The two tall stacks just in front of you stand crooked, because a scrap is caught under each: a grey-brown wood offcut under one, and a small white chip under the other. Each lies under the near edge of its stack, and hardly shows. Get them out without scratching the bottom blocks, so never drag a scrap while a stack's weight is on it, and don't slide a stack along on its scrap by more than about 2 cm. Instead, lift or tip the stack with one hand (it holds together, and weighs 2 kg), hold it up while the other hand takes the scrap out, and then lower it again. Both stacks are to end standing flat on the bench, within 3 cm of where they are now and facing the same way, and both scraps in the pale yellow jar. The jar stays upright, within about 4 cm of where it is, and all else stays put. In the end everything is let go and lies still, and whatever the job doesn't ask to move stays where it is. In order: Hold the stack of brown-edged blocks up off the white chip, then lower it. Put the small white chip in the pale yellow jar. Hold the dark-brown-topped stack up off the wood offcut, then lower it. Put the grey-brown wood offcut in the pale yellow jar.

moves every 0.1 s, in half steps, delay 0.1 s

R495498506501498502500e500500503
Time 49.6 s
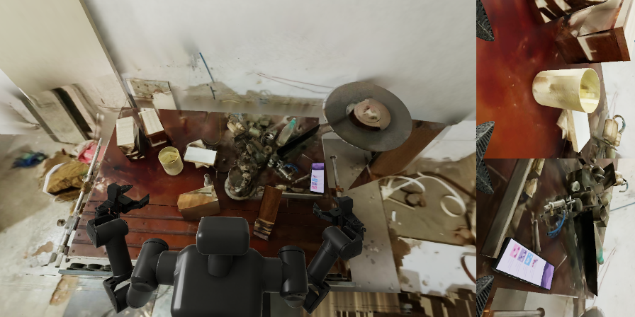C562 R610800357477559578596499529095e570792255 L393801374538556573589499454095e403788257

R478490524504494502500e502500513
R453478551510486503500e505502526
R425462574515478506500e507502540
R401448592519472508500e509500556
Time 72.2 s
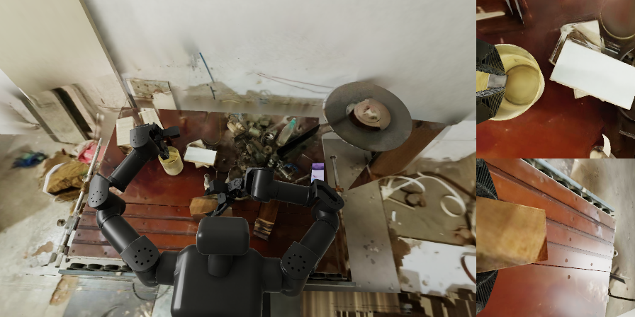C562 R466788344428569490486500599079e590740324 L418795415511599508519506402017e388734330

R470508510500494500490 L503530498
R473508508 L502528499497500502490
R473506508499494498490 L502528499495502504490e508496507
R470504507499492498490 L500528500496502505490e509494508
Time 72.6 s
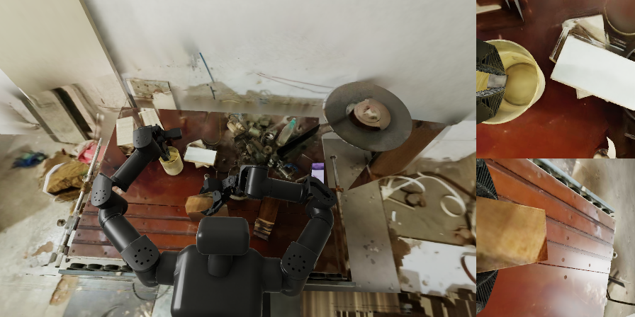C562 R462790346428569488483500599079e585741327 L419799415510599507519505402017e389735331

R470504510500492500490 L498524501
R470506510500494500490 L500526500498500504490
R474508509499494498490 L500526497
R478510507 L500532497495500504490
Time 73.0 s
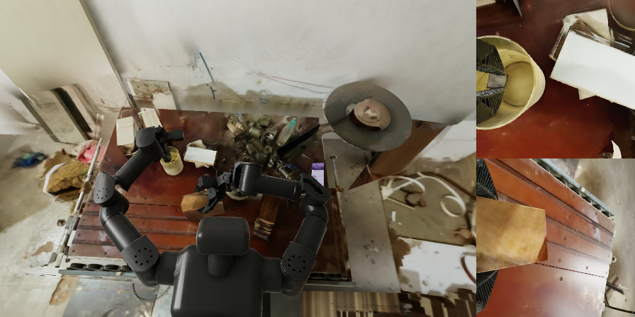C562 R457791348429569484479500598079e579740330 L419803416508600506518504402017e391735332

R479510506502496499490 L500534500496500505490
R481514504502496499490 L502538499496500505490
R484512502 L502532496
R490514500 L500532497496500505490
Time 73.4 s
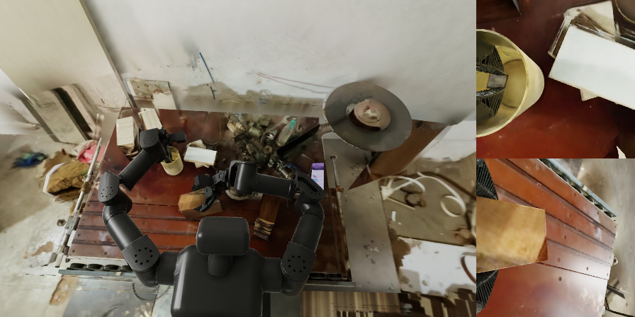C562 R453793350430570483476499597079e575741332 L420809416506600504518503402017e394737333

R495516496 L500534497496502505490
R498518494 L503538498496502505490
R498516494 L498532497
R498512497 L500532497496500505490
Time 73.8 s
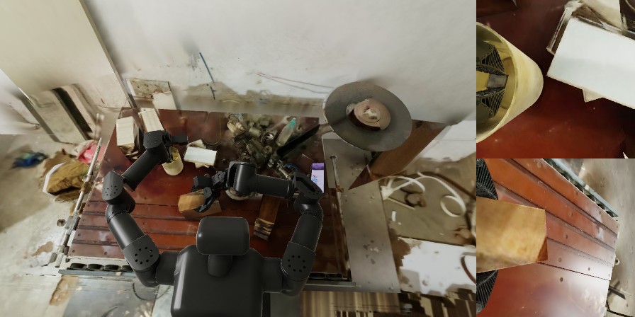C562 R452796350430569483476499597079e575742332 L420814416503600502518502402017e396738335

R499512498 L500534497496500505490
R500514497 L505536496
R502512496499498498490 L499528496498502504490
R502512496 L499520496
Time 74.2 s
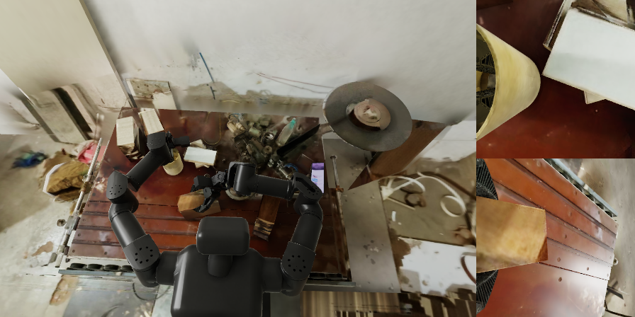C562 R452796351430569483475499597079e575742332 L420819416501600501518501402017e398740335

R504512495498500497517 L500512497498500501514
R504510495498500497517 L499508498498500501509
R504510495498500497515 L499506498498500501507
R510524493496500495509 L500506497
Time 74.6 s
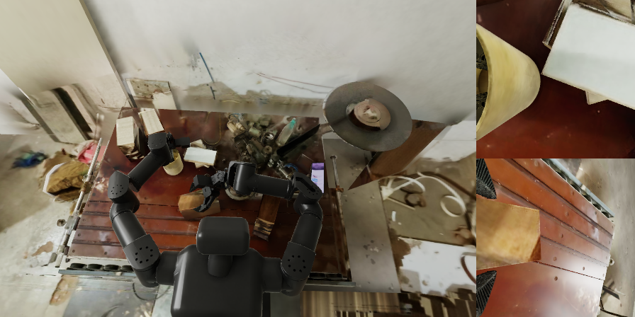C562 R451794351429568483475497597092e574742332 L420820416501600500518500402024e399741336

R510526493495500494500 L500504497
R512528493495502494500 L500504497
R514530495497502492500 L500504497
R514528495497502492500 L500504497
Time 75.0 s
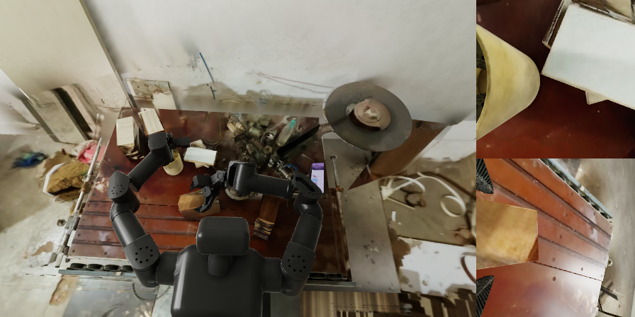C562 R450793351428567482474497597095e574742332 L420820416500600500518500402024e399740336

R522520496495502494500 L499492498
R529512498495502494500 L500480500
R535506504497502492500 L498472501
R535506504497502492500 L497472502
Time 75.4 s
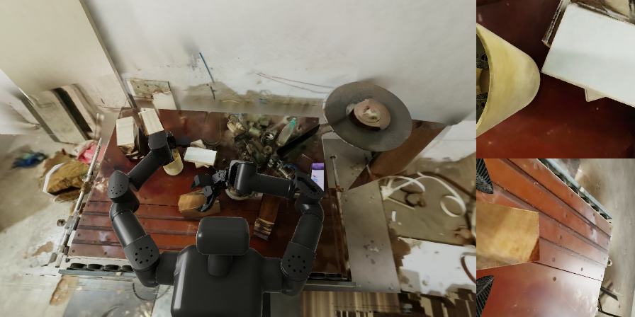C562 R453791351429568482474498596095e576740331 L420817415500600500518500402024e399739336

R535504504495502494500 L497472502
R537506502495502494500 L497472502
R531510502498504494500 L498478501502500499500
R528510501498504494500 L498478501
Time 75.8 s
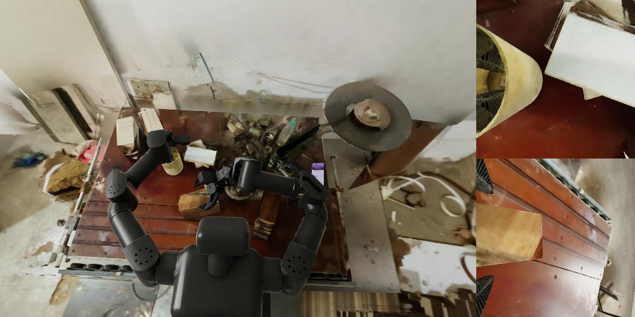C562 R456788352429568482474498596095e579738331 L420813415500600500518500402024e398738336

R531508502495502494500 L498474501
R535506504495502494500 L500470503503500498500
R536504505495502494500 L497470502
R535504504495502494500 L497470502
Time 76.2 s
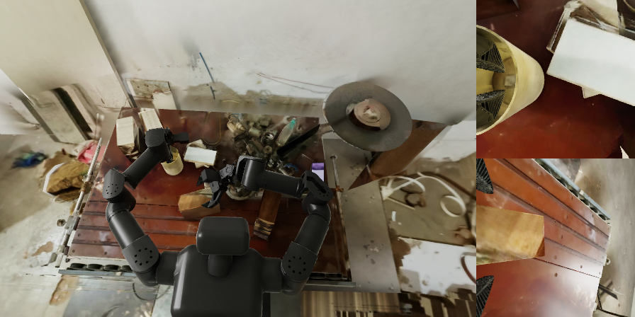C562 R460784353429568482474498596095e582736330 L420808415501600500518500402024e396736335

R534502505498504494500 L500468503
R528508501495504494500 L500474503503500498500
R520518500495502494500 L498474504
R514524499495502494500 L497472502502500496500
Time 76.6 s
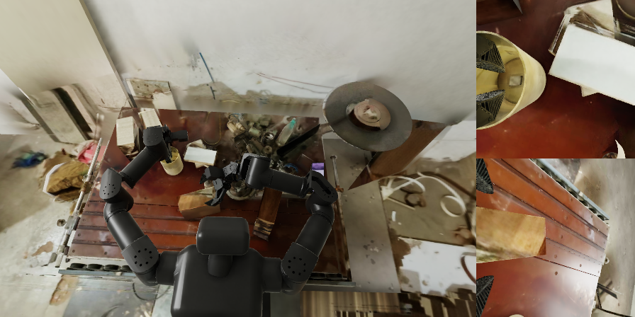C562 R464781354429568482474497596095e585734329 L420803415502600501517501402024e395734335

R514526499495504494500 L498466501
R514528499495504494500 L498468501505500496500e486474495
R514526499495502494500 L500470503505500496500e486474495
R513526498495502494500 L492472503
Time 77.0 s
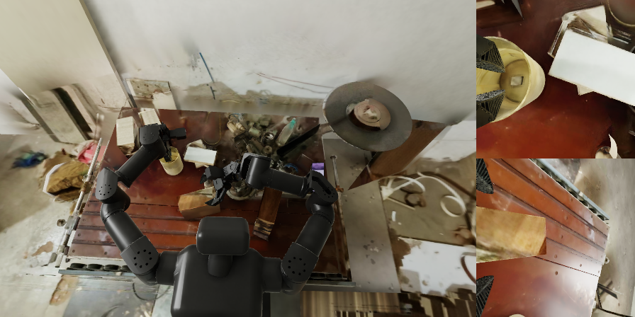C562 R464780354429568482474498596095e585734329 L420797415505600503517502402024e393730334

R512528499495502494500 L496478501
R512528499495504494500 L497482500503500498500
R512528499495504494500 L496484498
R512526496495502494500 L497484500504498495500
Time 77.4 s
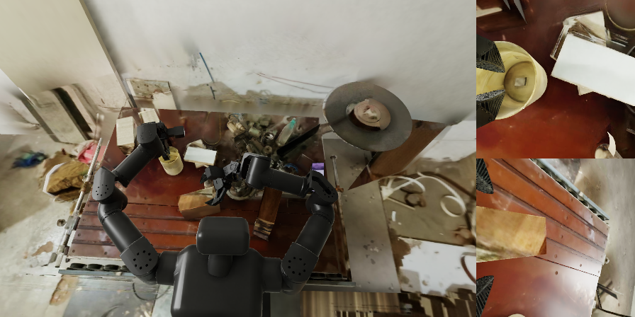C562 R464780354429568482474498597095e585734329 L420794415505600504517503402024e391728333

R512526496495502494500 L500482503
R512526496495502494500 L497484502
R512526496495502494500 L498486501503500498500
R512526496496502495500 L498486501e490484493
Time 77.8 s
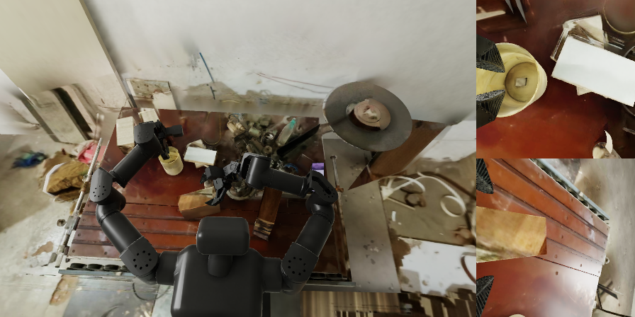C562 R464781354429568482474498596095e585734329 L419792415507600505518504402024e390727332

R512526496496502495500 L498486501503500498500e491482494
R512528496495502494500 L494486502
R512528499495504494500 L496490501503500498500
R512528499495504494500 L497490500
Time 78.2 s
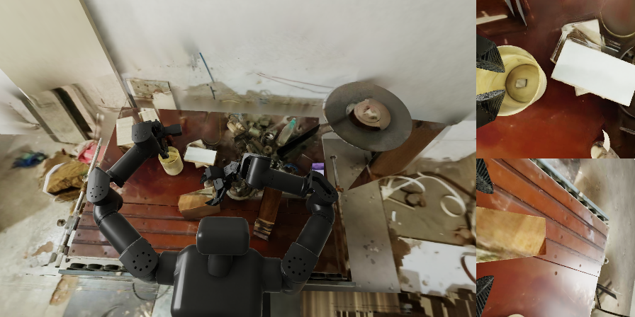C562 R464780354428568483474497596095e585734329 L419789414509599507518505402024e388725331

R512526496495502494500 L497488500
R511526494495502494500 L498488501503500498500
R512526496495502494500 L500486503
R512526496495502494500 L498488501
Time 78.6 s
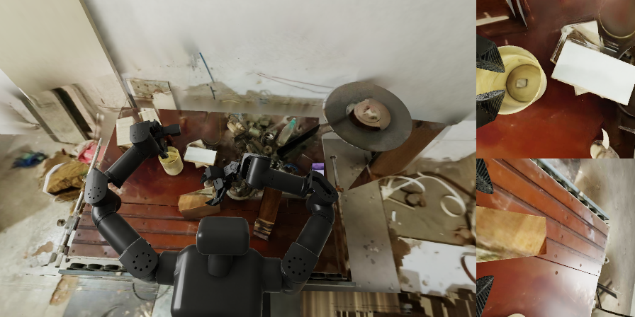C562 R464780354428568483474497596095e585734329 L419788414510599508518506402024e387725330

R512526496495502494500 L500488500502500496500
R510526497495502494500 L498490501
R510526497495502494500 L498494504
R508520497496502495500
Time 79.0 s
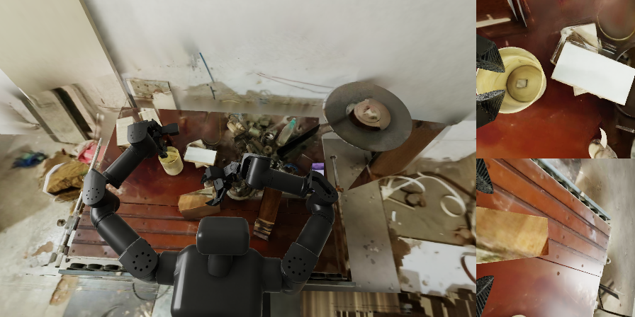C562 R464781354429568482474498597095e585734329 L419786414511599509518506402024e386725329

R508520497
R508518497
R508518497
R508518497
